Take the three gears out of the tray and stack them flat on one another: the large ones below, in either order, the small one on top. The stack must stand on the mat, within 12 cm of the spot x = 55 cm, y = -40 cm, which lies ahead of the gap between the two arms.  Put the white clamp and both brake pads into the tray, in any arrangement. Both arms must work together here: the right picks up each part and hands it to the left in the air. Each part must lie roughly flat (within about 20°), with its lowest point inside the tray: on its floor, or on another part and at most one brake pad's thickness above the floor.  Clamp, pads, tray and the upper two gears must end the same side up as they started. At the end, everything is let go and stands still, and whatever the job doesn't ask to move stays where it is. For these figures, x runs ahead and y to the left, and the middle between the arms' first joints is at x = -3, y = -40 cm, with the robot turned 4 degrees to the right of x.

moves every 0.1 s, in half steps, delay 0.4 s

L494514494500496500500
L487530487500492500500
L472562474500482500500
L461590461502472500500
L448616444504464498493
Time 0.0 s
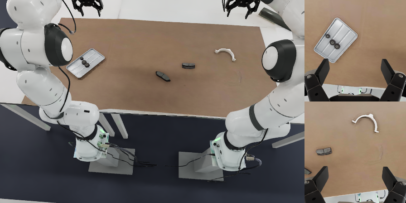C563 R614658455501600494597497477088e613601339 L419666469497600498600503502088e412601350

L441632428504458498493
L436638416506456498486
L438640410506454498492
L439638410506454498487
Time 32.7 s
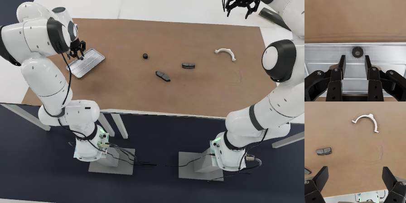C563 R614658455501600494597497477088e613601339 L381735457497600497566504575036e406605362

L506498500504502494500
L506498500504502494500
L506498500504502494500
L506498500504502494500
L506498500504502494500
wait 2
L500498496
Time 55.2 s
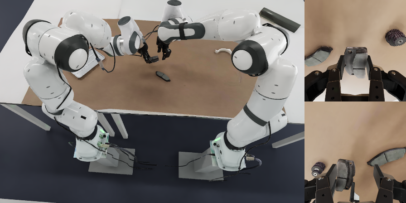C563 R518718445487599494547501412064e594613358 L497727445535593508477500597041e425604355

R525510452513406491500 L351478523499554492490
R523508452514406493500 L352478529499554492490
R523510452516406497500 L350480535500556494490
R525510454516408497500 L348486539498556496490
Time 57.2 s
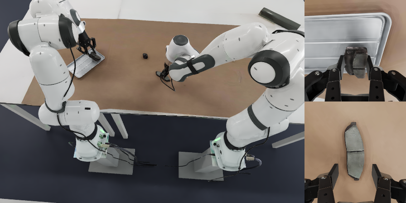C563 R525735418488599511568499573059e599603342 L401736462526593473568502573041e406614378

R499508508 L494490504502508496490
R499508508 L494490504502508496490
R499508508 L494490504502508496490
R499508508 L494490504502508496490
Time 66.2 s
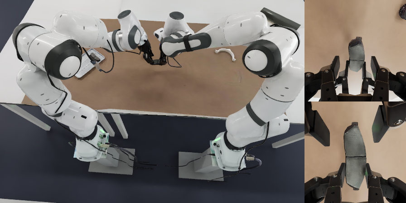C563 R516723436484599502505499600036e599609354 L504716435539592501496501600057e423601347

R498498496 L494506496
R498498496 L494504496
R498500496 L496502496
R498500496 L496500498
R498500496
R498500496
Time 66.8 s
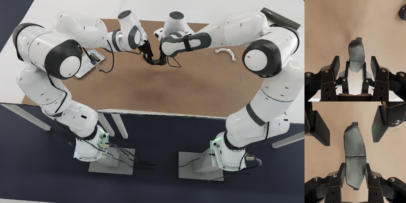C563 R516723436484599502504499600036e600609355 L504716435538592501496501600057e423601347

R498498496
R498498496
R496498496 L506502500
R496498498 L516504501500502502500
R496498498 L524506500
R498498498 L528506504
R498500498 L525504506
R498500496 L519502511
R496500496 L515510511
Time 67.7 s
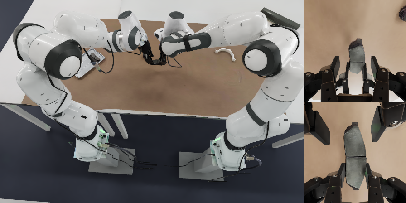C563 R516723436484599501504499600036e600609355 L504717435537593501496500600057e423601347

R496498496 L513520511
R496498496 L513526511
R498498498 L513528509
L511520507
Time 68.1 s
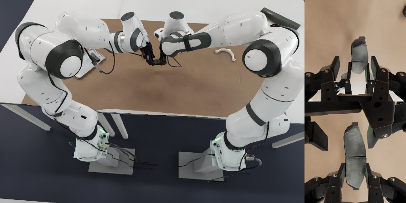C563 R516723436484599501504499600036e600609355 L506718434537593501497500600057e424602348

L511510507
R498498498 L511502507
R496498496 L511498507
R498498498 L511496507
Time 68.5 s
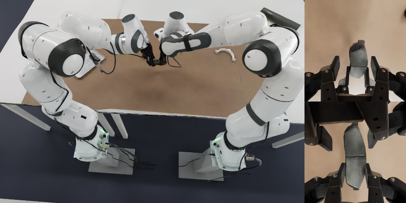C563 R516723436484599501504499600036e600609355 L506722435536593501496500600057e424602350

L511496507
L511496507
L511496507
L511496507500504496460
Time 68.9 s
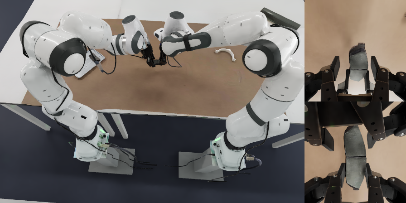C563 R516723436483599501504500600036e600609355 L506723435536593501496500600057e425603351

L508498505500504496460
L508500505500504496460
L506500504498504496460
L508500499498504498466
L508500499498504498466
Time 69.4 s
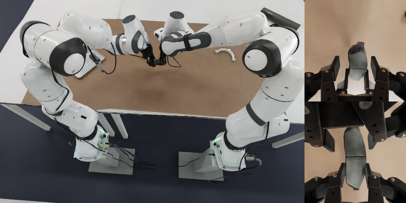C563 R516723436483599501504500600036e600609355 L507722435536593501496500600049e425603351

L508500499498504498466
L506500500
L506500500
L506500500
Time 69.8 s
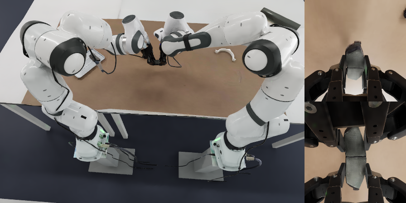C563 R516723436483599500504501600036e600609355 L507722435536593502496499600034e425603351

L506500498
R498498502502500500521 L506500498
R498498500502500500521 L506500498
R496498500502500500521 L506500498
R498500498500500500516 L504500498
R501506492 L504496500
R503510490 L502492502
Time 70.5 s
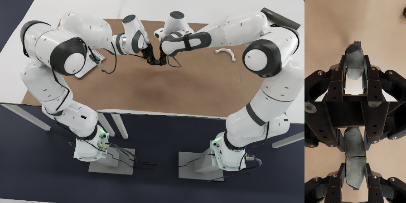C563 R516723436483599500504501600038e600609355 L507722436537593502496499600034e425603352

R503512488 L502490502
R503512488 L500490500
R503512488 L500492500
R503512488 L500492500
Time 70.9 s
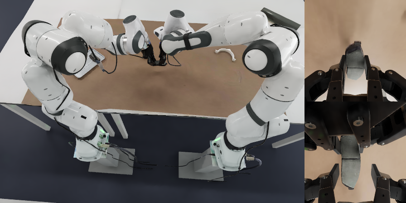C563 R515721437482598501504499600056e600609355 L507724435536593501498500600034e426603353

R503512488 L500492500
R503512488 L500492500
R507494489 L482494501
R512472493 L466496500
R546462505500510500500 L426500501500496498490
R583454516500518502500 L390504502500494500490
R634464529502530502500 L348504499500482500490
R671480534504538502500 L319496493502472502490
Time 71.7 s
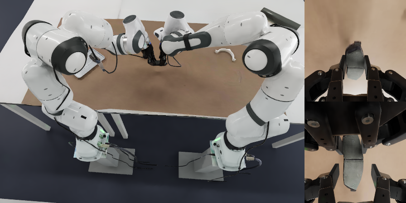C563 R516722436482598500504500600056e600609355 L508723435537593500498500600034e425603353

R691496533506542502496 L307488488502466502490
R693502532508544501500 L302484482504462502490
R689504531508544503493 L304482480504460502490
R685502531508546503500 L306484480504460502490
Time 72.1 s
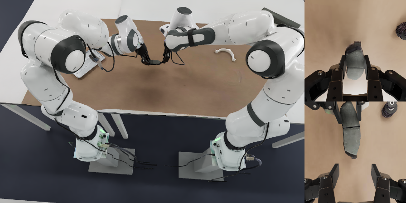C563 R524719440479598500514503599056e602607351 L496726439538592500494502600034e423602352

R683500531508546503494 L310486481504458502490
R681500531508546503500 L312488483504458502490
R679500531508546503494 L314490483504458502490
R677500532508544503500 L316492485504460502490
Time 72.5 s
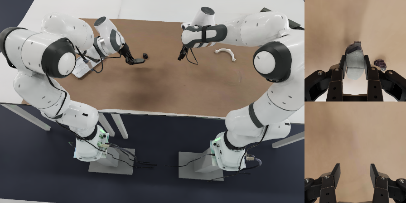C563 R548720446478597505533503594053e606603345 L472726440537593506479503598034e417600345

R677500534510544501495 L318492485504460502490
R675500534510544501500 L318492485504460504490
R673500534510546501495 L320494483504462504490
R671502536508546503500 L320494483504462504490
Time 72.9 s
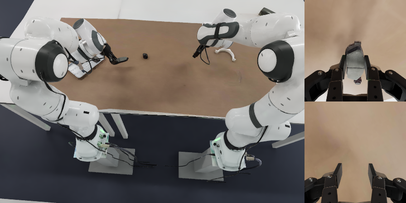C563 R578723452477596513557503582045e611602343 L442726441535593514457503590034e412599336

R671506540508546503494 L320494483502462504490
R670512544508546503500 L322494485502462506490
R664514549508544503494 L331498486502464506490
R656514555508544505500 L337500493502466506490
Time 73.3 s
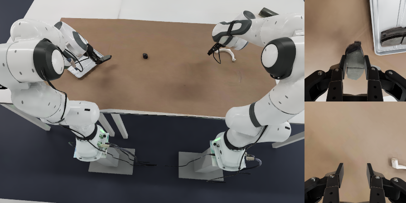C563 R604724458479595522575501566040e615602343 L416726442532592521439503579034e409599334

R628526553508538503495 L371524497500474506490
R604540549506532504500 L402550501498480504490
R563546538504522502500 L442562502498488504490
R534546530504514502500 L468564504498492504490
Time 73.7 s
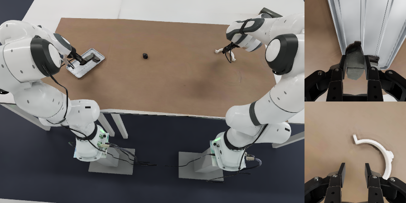C563 R630725461484594529587500549034e620603346 L390725441527592528425502566034e407599334

R516528525504508502500 L482546505498496504490
R510510521504506502500 L488524505
R507496520 L492506505
R505490518 L492498505
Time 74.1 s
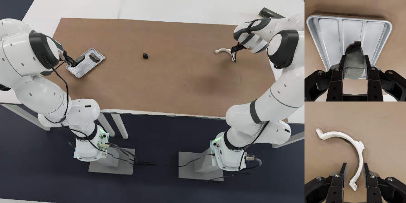C563 R644731465487594533593500536030e625606351 L377730441524592531419501558034e405599338

R505490516 L494496502
R505492514 L494498500
R505492514 L494498498
R507492514 L494500498
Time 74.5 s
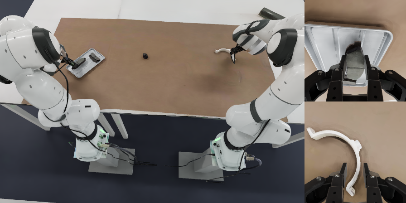C563 R645735466487593533594501534030e626608354 L376735441523593529419502558034e404600344

R507492514 L494500498
R507492514 L494500498
R507492514 L494500498
R507492514 L494500498
R505492512 L496500498
R505496510 L498500496
R502498506 L500500496
R502502504 L502502496
L502502494
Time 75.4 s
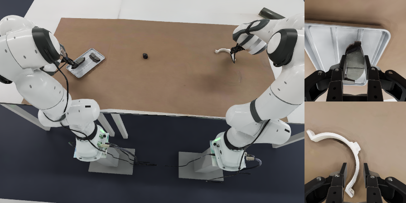C563 R645734467487593534594500533030e627608354 L375734442522593530418501558034e404600344

L502502494
L500502494
L500502494
L500502494
L502502494
L502502494
L502502494
L502502494
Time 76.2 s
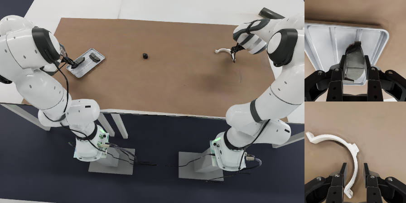C563 R646733468487593535594500533030e627608355 L375734442522593531418501557034e404600344

L502502494
L502502494
L502500496
hold
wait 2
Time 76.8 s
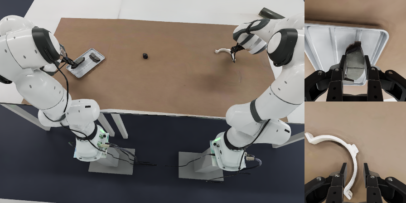C563 R646734468487593535594500533030e627609355 L375734442522593531418500557034e404600344

R500510500 L498508498
R500522500 L496518498
R500530500 L494524498
R500538500 L494530500
R500532500 L494524502
R502526500 L496516504
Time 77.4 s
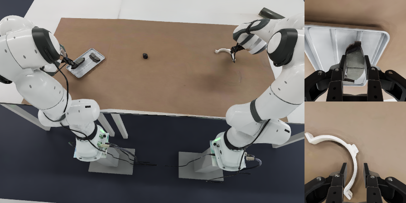C563 R646734468487593535594500533030e627609355 L375735441522593531418500557034e404600344

R502514502 L496508506
R502506502 L497502508
L497502508
L497502508
